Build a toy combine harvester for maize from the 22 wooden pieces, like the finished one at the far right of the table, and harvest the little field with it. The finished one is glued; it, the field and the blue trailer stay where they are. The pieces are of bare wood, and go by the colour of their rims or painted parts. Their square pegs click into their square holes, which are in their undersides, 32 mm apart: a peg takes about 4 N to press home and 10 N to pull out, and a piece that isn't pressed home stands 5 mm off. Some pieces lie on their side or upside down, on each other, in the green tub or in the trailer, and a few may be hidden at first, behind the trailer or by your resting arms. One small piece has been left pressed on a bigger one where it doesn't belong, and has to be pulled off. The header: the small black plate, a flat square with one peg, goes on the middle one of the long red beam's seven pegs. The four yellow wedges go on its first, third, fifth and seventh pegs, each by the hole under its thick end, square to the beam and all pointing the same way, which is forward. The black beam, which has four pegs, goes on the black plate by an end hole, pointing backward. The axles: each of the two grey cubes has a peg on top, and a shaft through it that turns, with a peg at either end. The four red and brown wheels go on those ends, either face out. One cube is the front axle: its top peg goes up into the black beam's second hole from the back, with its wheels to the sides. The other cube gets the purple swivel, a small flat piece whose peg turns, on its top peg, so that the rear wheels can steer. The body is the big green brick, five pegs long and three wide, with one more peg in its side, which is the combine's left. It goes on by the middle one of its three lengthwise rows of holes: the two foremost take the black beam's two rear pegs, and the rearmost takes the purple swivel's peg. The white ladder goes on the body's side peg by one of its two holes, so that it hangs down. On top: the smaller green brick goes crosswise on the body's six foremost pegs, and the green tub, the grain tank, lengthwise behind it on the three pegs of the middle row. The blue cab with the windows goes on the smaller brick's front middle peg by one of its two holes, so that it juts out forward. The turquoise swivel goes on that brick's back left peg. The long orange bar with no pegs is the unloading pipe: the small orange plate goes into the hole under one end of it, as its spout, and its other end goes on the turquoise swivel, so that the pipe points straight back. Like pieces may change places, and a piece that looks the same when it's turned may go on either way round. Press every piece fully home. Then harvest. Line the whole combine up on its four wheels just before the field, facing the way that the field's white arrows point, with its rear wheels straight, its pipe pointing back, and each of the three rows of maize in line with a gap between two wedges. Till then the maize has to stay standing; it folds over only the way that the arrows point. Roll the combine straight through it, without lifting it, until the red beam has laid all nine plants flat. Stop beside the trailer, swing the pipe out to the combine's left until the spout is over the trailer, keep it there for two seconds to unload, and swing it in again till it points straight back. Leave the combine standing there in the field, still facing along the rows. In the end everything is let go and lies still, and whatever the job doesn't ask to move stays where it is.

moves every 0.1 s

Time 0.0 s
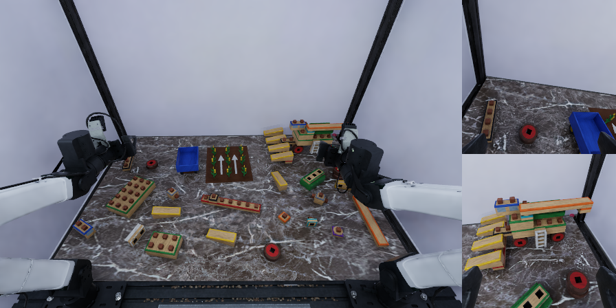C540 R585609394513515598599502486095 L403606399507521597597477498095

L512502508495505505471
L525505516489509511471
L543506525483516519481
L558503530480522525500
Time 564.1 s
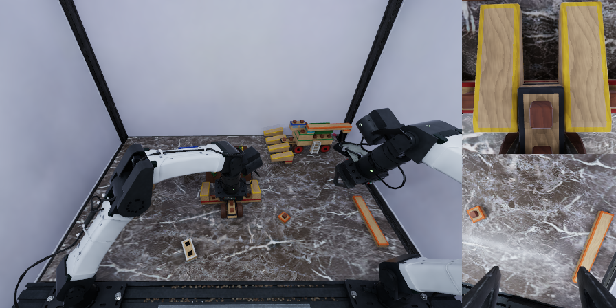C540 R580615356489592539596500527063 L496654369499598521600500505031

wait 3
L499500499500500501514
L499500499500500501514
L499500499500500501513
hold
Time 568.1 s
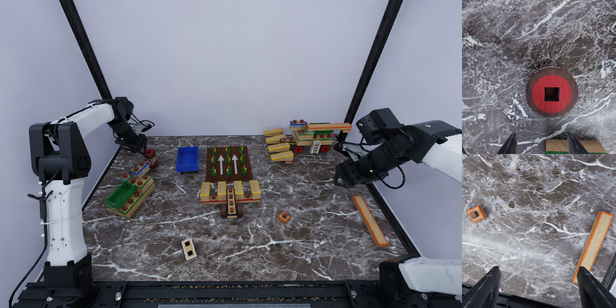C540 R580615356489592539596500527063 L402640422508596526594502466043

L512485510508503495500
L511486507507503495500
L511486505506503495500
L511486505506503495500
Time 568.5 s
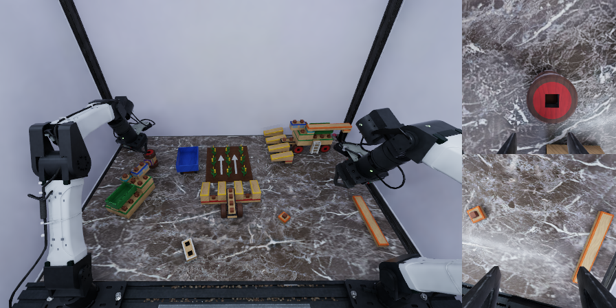C540 R580615356489592539596500527063 L402639423509595528594501466043

L510487503505503496500
L508487502504502497500
L505490501503501498500
L503496501
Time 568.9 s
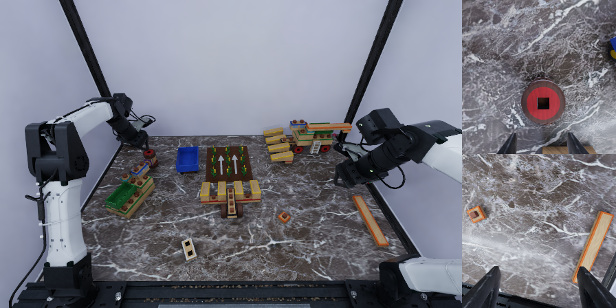C540 R580615356489592539596500527063 L405635424513594533593500464043

hold
L499504499
L499505499
L499504499
L499503499
L499503500
L499503500
L499503500
L499503500
L499503500
L499503500
L499503500
L499503500
L499503500
L499503500
L499503500499500501540
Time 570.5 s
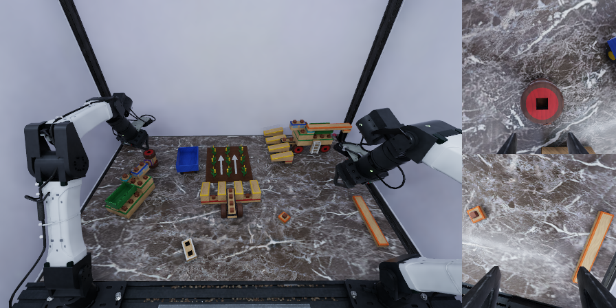C540 R580615356489592539596500527063 L405635424513594533593500464050

L499503500499500501540
L499503500499500501529
hold
hold
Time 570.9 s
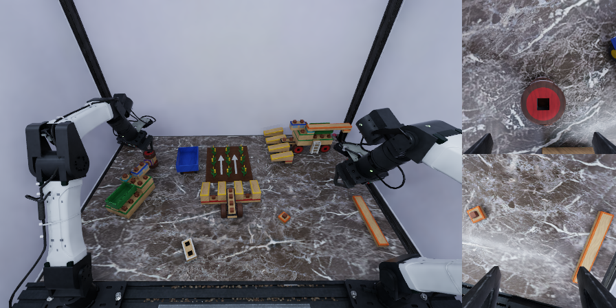C540 R580615356489592539596500527063 L405636424513594532593500464085

hold
L500497500
L500497501
L503507505
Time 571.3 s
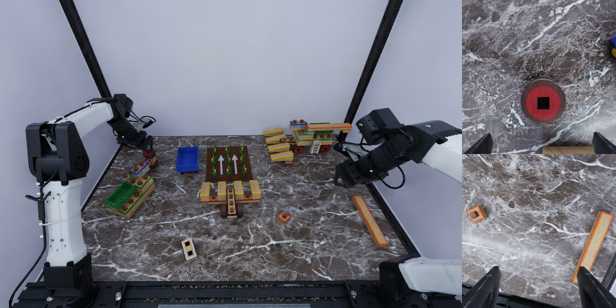C540 R580615356489592539596500527063 L404636423512594531593500464085

L505517508501501499500
L507529512
L508536515
L507534513
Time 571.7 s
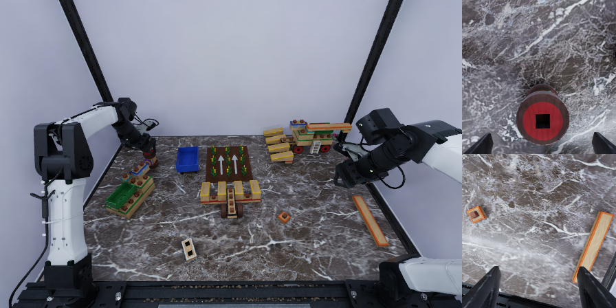C540 R580615356489592539596500527063 L406641426513594531593500463085

L505529509
L503518506
L502510504
L501506503
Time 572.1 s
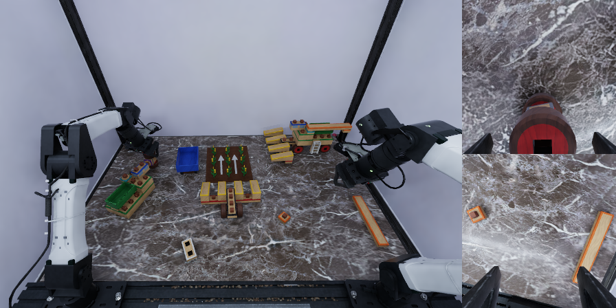C540 R580615356489592539596500527063 L407647428513594532593500462085

L501507501
L501507500
L501506499
L501504499
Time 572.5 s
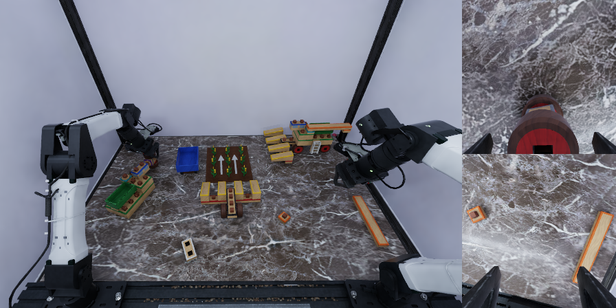C540 R580615356489592539596500527063 L407648428513594532593500463085

hold
hold
hold
hold
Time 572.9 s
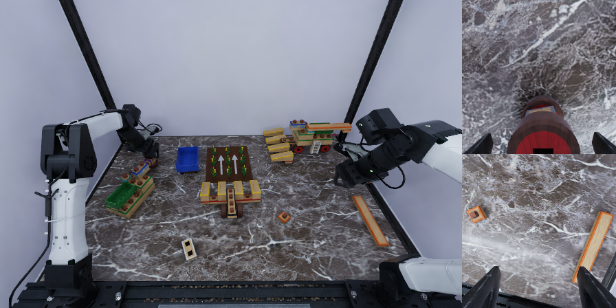C540 R580615356489592539596500527063 L407649428513594532593500463086

hold
R488503511505497501512 L501499499500501500460
R476506523509493501512 L501500499500501500460
R456511535516487503508 L501500499500501500460
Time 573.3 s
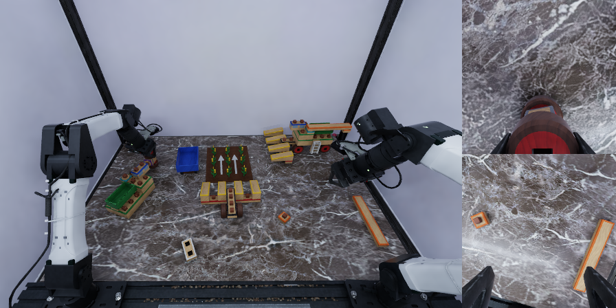C540 R578615358487590542596500529074 L407649428513594532593500463051

R443514542520483504500 L501499499500501500460
R433513543524482505500 L501499500500501500460
R428507543528482507500 L500499500500501500460
R422501535530481510500 L502483499
